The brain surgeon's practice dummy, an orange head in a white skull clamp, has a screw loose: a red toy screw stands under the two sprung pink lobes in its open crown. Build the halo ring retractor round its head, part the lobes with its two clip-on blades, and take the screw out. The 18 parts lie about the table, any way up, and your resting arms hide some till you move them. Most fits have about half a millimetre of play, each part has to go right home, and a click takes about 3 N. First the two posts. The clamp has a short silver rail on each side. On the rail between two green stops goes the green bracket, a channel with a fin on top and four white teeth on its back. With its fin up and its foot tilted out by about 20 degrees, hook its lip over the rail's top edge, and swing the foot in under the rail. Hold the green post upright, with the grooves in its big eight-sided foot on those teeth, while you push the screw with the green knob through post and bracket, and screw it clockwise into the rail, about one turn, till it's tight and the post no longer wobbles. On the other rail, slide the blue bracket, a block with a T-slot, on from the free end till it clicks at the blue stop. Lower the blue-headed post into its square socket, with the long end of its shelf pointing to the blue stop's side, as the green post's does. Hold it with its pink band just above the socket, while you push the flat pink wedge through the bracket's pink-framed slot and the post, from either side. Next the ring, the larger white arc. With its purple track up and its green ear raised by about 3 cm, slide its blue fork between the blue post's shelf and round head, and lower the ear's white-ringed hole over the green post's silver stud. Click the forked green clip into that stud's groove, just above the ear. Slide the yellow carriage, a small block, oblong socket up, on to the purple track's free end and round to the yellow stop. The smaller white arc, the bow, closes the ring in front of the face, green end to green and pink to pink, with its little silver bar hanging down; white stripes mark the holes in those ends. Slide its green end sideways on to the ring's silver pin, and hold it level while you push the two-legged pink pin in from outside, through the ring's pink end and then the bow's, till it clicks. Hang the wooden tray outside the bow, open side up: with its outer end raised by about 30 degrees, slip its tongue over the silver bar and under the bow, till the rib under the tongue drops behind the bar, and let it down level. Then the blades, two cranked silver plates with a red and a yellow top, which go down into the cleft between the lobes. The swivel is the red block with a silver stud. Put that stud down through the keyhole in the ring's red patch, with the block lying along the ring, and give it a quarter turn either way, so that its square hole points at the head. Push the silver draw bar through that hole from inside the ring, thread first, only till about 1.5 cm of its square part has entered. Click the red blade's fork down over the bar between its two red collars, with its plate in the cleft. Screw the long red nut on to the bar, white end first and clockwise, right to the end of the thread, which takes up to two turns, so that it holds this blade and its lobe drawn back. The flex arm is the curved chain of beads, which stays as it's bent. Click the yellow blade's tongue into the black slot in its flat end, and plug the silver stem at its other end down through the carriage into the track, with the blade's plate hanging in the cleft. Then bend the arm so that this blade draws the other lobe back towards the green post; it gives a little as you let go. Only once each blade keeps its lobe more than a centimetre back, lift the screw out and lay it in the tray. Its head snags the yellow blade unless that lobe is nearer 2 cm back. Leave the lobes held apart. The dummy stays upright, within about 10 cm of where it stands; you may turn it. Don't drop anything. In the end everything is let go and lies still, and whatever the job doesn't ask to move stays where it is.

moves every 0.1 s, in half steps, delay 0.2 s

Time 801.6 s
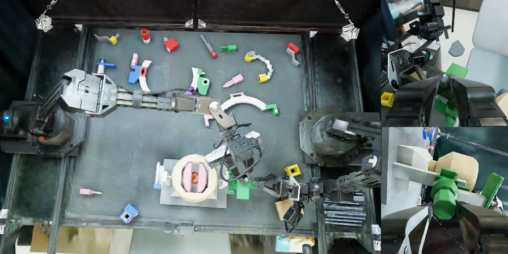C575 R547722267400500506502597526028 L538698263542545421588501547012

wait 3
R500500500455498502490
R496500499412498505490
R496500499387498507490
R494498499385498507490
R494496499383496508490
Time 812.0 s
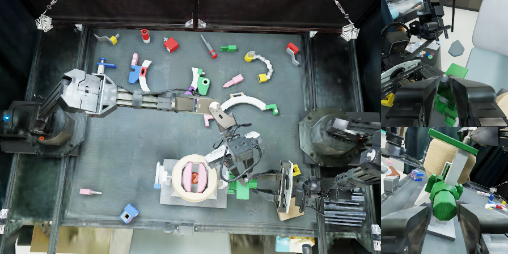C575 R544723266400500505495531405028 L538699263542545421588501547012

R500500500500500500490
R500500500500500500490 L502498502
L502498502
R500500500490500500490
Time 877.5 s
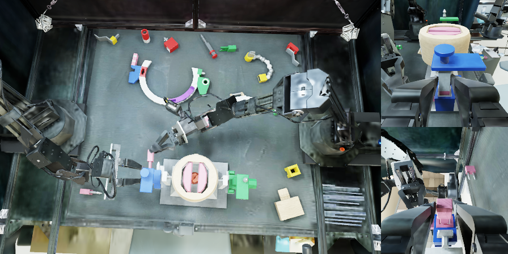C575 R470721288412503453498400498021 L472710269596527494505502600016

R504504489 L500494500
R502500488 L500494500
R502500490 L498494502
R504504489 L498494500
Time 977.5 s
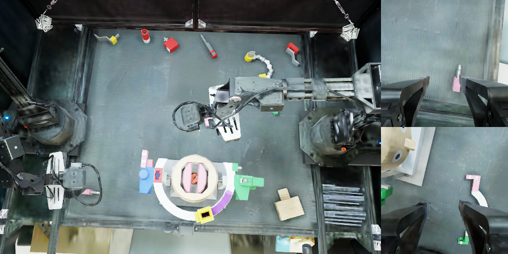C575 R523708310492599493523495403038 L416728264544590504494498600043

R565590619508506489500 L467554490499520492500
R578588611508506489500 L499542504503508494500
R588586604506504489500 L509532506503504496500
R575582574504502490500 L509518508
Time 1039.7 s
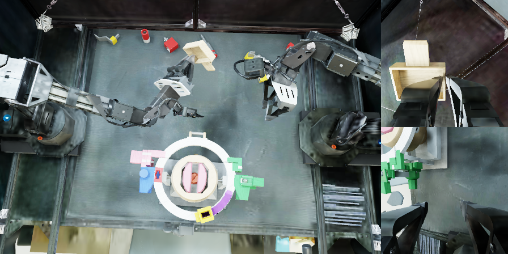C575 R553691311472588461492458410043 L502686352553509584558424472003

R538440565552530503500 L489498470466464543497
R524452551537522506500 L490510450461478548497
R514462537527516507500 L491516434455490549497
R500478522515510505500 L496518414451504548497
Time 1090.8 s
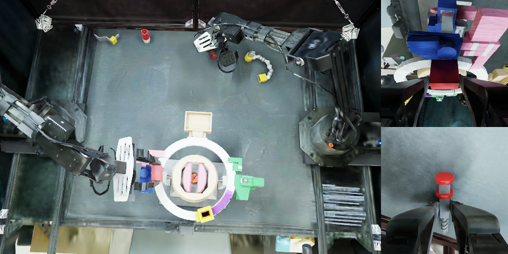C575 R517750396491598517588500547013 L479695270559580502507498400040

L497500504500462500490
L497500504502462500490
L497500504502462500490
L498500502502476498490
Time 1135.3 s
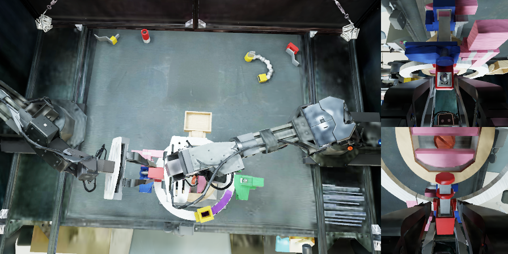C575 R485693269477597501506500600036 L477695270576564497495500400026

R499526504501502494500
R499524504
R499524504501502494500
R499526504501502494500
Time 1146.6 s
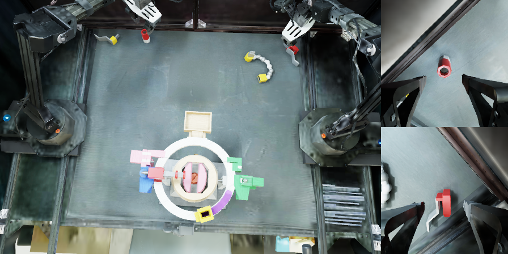C575 R592739396499600506428503431053 L457734405499600498426500567052

R498512502 L498486502
R498512502 L498486502
R500516502 L498486502
R498518502 L498486502
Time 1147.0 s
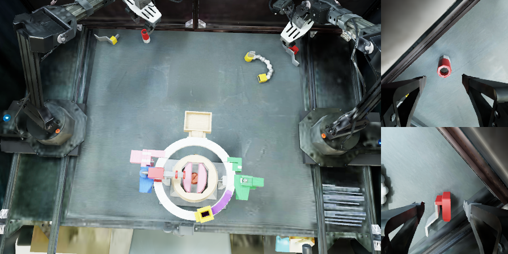C575 R592742396499600506428503431053 L457734405499600498426500567052

R498518502 L498488502
R498516502502498500500 L498488502
R498512502 L500494502
R500510502
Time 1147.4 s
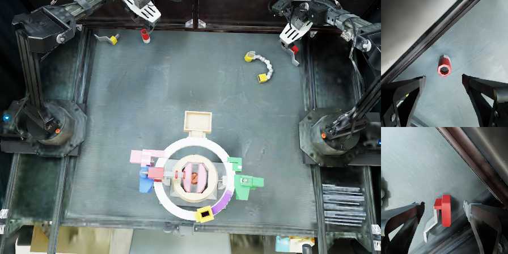C575 R592745397499600506428503430053 L457733405499600499425500567052

R500514500
R498516502
R500516500
R500518500
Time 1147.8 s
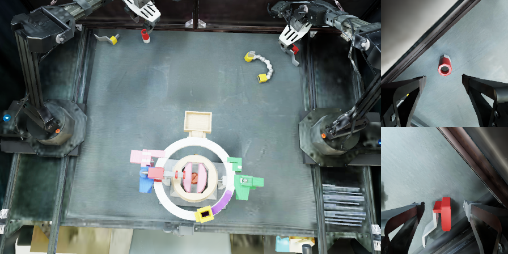C575 R592746397499600507429504430053 L457733405500600499425500567052

R500518502
R498518500
R498516500
R500510500
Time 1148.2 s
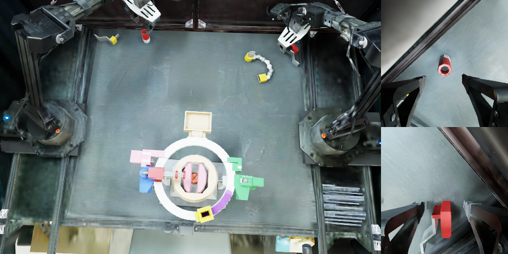C575 R592750397499600507429504430053 L457733405500600499425500567052

R498504500
hold
R500500500
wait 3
R499458496
R499418492499500496500
R497380495
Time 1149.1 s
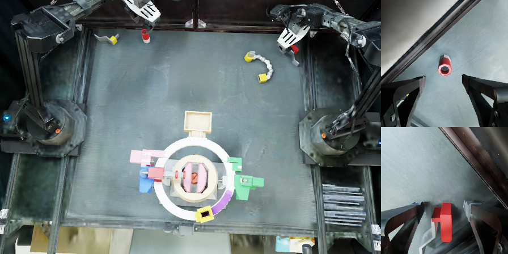C575 R592750396499600505429503430053 L457733405500600499425500567052

R494364499505500495500
R491404503
R489446504
R489476506
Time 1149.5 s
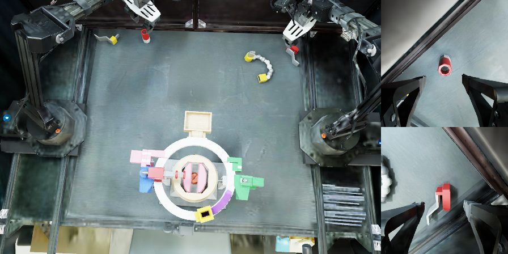C575 R593735395502600503429504430053 L457733406500600499425500567052

R490480509
R490480510506500501500
R490480510506500501500
R490480509506500501500
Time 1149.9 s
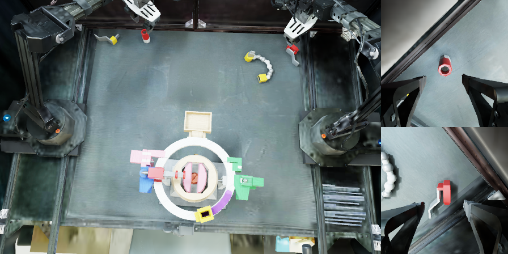C575 R593733394503600503429504430053 L457733406500600499425500567052

R490482509506500503500
R490482510506500503500
R490482510506500503500
R490482510506500501500
R490482509506500501500
R492482509506500501500
R490482509506500501500
R490482509506500501500
R490482509506500501500
R490482509506500501500
R490482509506500501500
R491484507
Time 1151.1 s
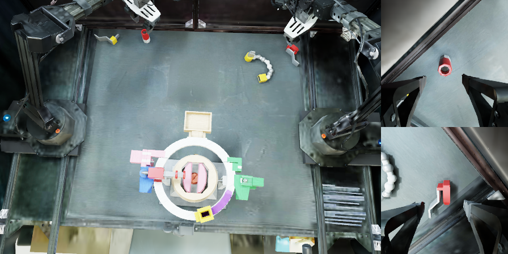C575 R593732394503600503429504430053 L457733406500600499425500567052

R493486507
R493486507
R493486507
R493486507
R493488507
R495490505
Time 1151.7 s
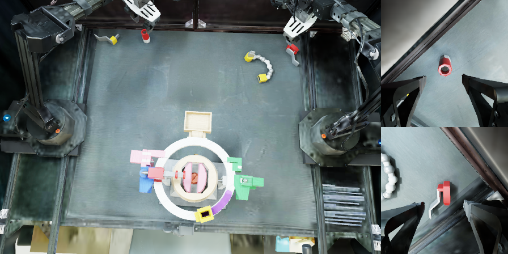C575 R592732395503600504429505430053 L457733406500600499425500567052

R497492504
R497492504
R497498506 L500504500
R497504506 L500510500
R497510506 L498516500
R495516503 L496520497498498502500
R498522500 L494526497
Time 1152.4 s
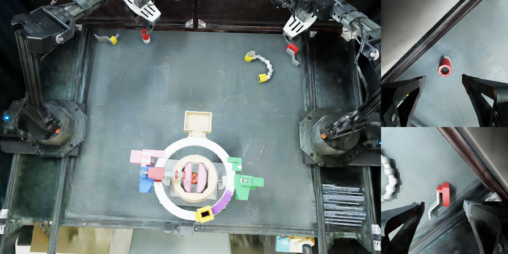C575 R592731396502600506429506430053 L458733406501600500425500567052

R499524496 L495526495
R499528494 L493532495
R499528494496498499500 L493536493
R499530494 L493540491495498503500
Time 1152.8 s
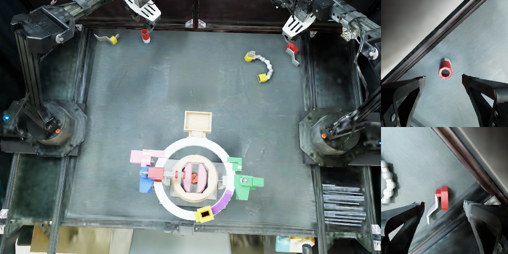C575 R591733397502600507429506430053 L458733407501600501425500566052

R499530492 L491540490495498505500
R499530494 L493540491495498505500
R499528492 L491540490495500505500
R499528492 L493540491495500505500
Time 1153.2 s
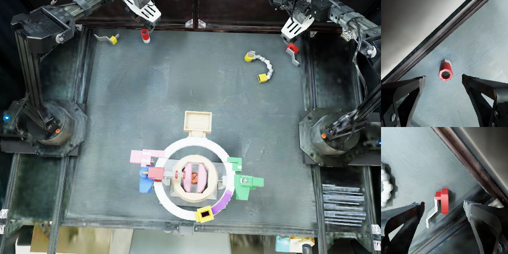C575 R591736397502600507429506430053 L458734407502600502425500566052

R499528492 L493542491493500505500
R499530492 L492542488493500505500
R499530494 L492542488493500505500
R501530492 L492542488493500505500
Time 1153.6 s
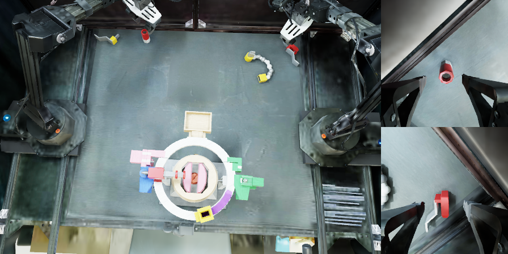C575 R591738397501600507429506430053 L458736407502600502425500566052

R499524492 L491538490493500505500
R501524492 L491534490495500505500
R501526492 L491530490495500505500
R501528492 L491530490495500505500
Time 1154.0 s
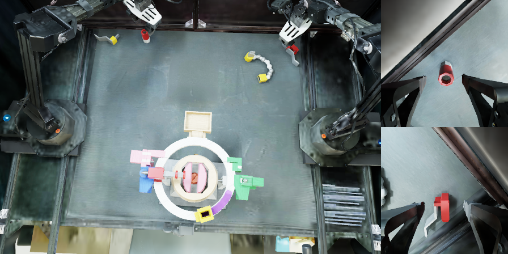C575 R591741397501600507429506430053 L458738407502600502424500566052

R501530492 L491528490493500505500
R501524492 L492528488493500505500
R501518492 L492528488493500505500
R502514490 L493528491495500503500
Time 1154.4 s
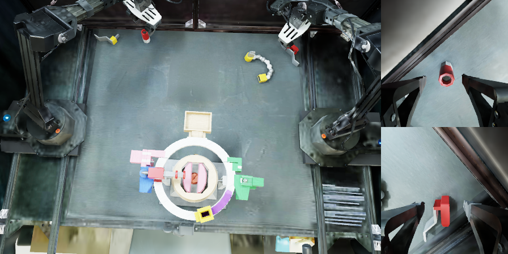C575 R591743398501600507429506430053 L458738407501600502424500566052

R502514490 L493528491495500503500
R501510492 L493528491493500505500
R499506496 L492528488493500505500
R499504496 L493526491493500505500
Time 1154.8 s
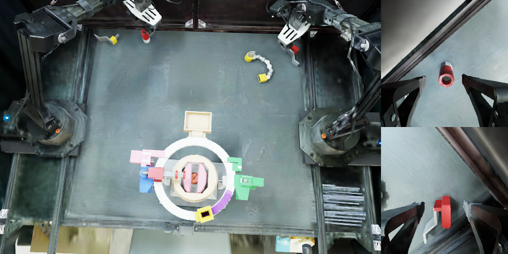C575 R591745397502600506429505430053 L458739407502600502424500566052

R501504496 L493524493495500503500
R501504496 L493524493
L493524493
L493524491495500503500
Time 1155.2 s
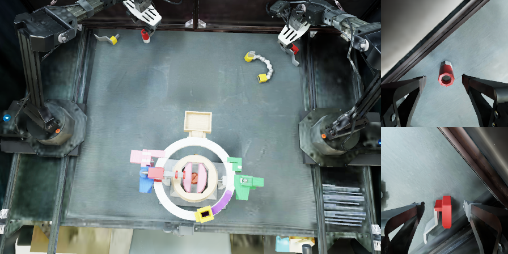C575 R591745397502600506429505430053 L458739407501600501424500565052

L493524491495500505500
L493524491495500505500
L491524490495500505500
L493524491495500503500
L494524489493500503500
L494524489495500503500
L493524491495500505500
L493524491495500505500
L493522491495500505500
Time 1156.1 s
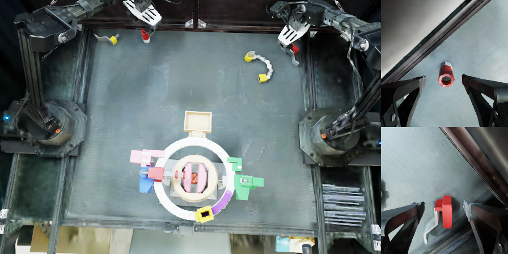C575 R591745396502600505429505430053 L457739407501600501424500565052

L495522491495500503500
L495522491495500503500
L495522491495500503500
L495522491495500503500
L495522491495500503500
R500504500 L494528489495500503500
R500508502 L494534489495500503500
R500512502 L494538487493500505500
R500514500 L494540485493500505500
R500510500 L492542485493500505500
R500506500 L492544485495500503500
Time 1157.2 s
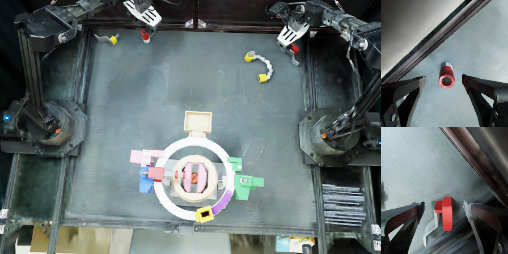C575 R591747397502600505429505430053 L458740407501600502424500565052

L494540485495500505500
L492534485493500505500
L492530486493500505500
L494528487493500505500
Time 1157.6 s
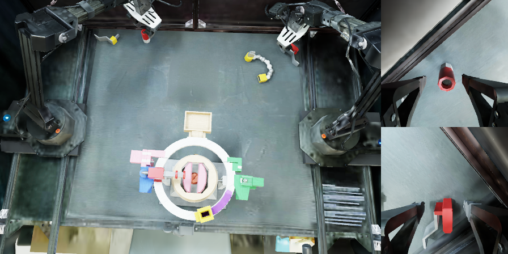C575 R591747397502600505429505430053 L457742407502600502424500565052

L492530485493500505500
L494528487493500505500
L494528487495500505500
L494528487495500505500
L494528489495500505500
L494528487493502505500
L494528485493502505500
L494528487493502505500
L496526487495502503500
L496526487495502503500
L496526487495500505500
L494526487493500505500
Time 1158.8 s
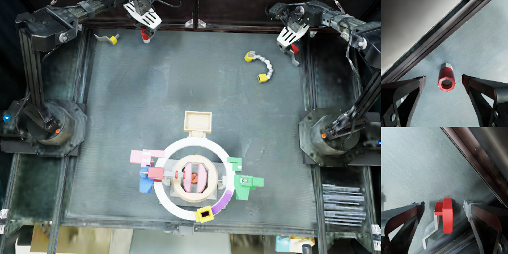C575 R591748397502600505429505430053 L457743407502600502424500565052

L494524487493502505500
L496524487495502503500
L496524489495502503500
L496526489495502505500
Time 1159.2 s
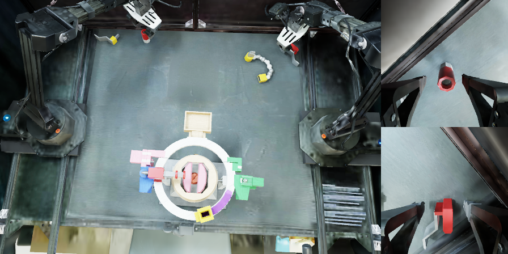C575 R591748397502600505429505430053 L457743406501600501424500565052

L494526487493502505500
L494524489495500505500
L496524489495502503500
L496524489495502503500
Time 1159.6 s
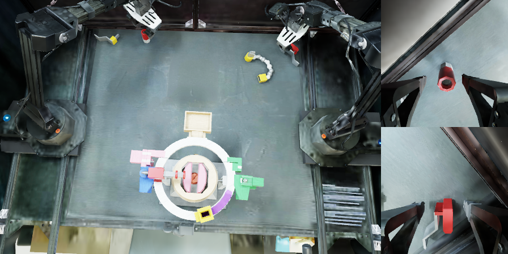C575 R591748397502600505429505430053 L457743406501600501424500565052

L496524489495502505500
L494526487493502505500
L494524487495502505500
L496524489495502503500
L494530487495500505500
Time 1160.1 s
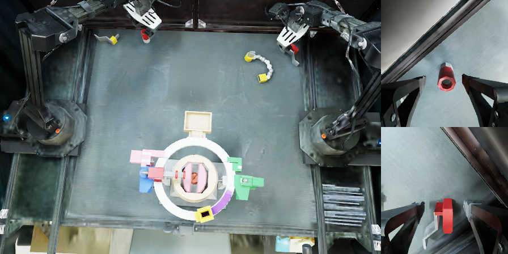C575 R591748397502600505429505430053 L457743406501600501424500565052

L495534483495500503500
L495532483495502503500
L495530483493502505500
L496522487493502505500
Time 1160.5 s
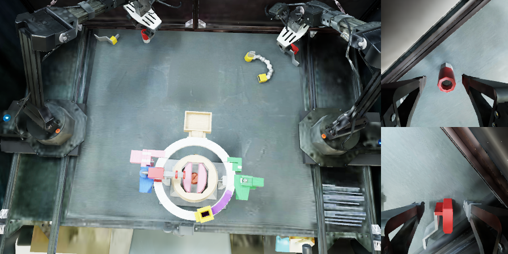C575 R591748397502600505429505430053 L457744406502600502424500565052

L496516489493500505500
L499516492
L501518494
L499520494
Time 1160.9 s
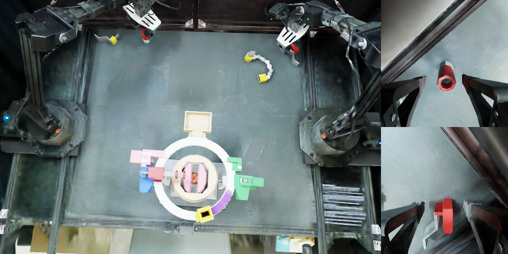C575 R591748397502600505429505430053 L456744406501600500424500565052

L499522492
L499520492
L499522492
L499522492
L499522492
L499520492
L499520492
L499520492
L499522492
L499520492
L499520494
L499518494
L501510496
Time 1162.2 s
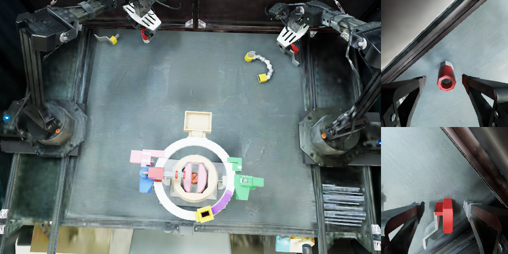C575 R591748397502600505429505430053 L456745405500600500424500565052

L501508494
L501508496
L501508496
L501508494
L503508496
L501508496
L501508496
L503508496
L503508496
L502504498
L506500499
L504502499
L504504499
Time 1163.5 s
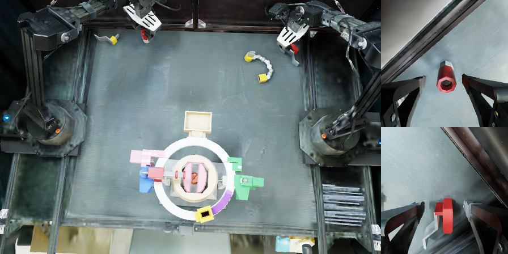C575 R591748397502600505429505430053 L456745405500600499424500565052

L503506496
L503506496
L503506496
L503506496
L503506496
L503506496
L503506496
L503506496
L500504498
hold
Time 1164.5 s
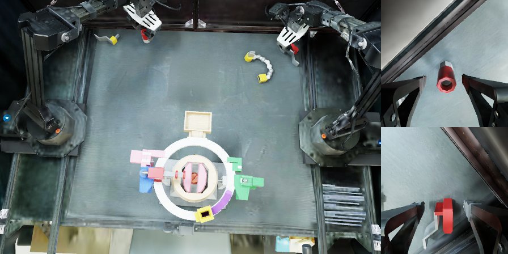C575 R591748397502600505429505430053 L456745405499600499424500565052

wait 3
L502498500
L504494501
L504494501
L504496501
L504498501
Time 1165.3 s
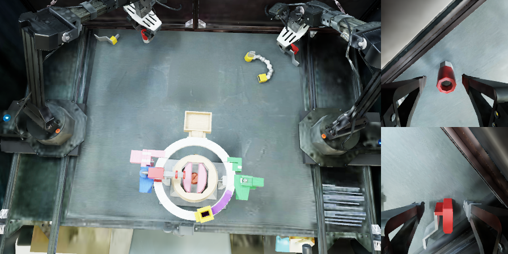C575 R591748397502600505429505430053 L456745405499600498424500565052

hold
L504498501
hold
L502496500
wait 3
R502500500500500500460 L502498500502500498460
R502500500500500500460 L502498500502500498460
